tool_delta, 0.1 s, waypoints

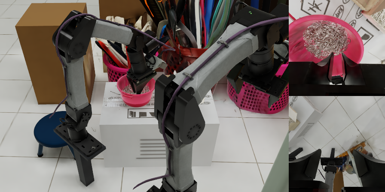R 296 499 634, 34 87 35, 73 -1 -68, 87. L -29 740 969, 20 97 10, 52 -2 -85, 21. Camera 806, 0 62 78, 100 0 0

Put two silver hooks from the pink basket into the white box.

L505507508490508518499
